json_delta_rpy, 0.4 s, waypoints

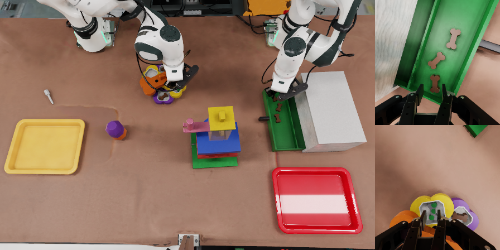R 300 -60 70, 0 0 -100, 79 -62 0, 27. L 341 419 58, -1 15 -99, 39 -91 -14, 40. Camera 874 25 1039, -35 -3 -93, -1 100 -2

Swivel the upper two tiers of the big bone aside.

{"right": {"position": {"x": 0.8, "y": -2.1, "z": -4.1}, "rotation": {"roll": 0.0, "pitch": 0.0, "yaw": 1.4}, "grip": 0.31}, "left": {"position": {"x": -1.0, "y": 0.1, "z": -1.1}, "rotation": {"roll": 0.0, "pitch": 0.0, "yaw": -0.2}}}
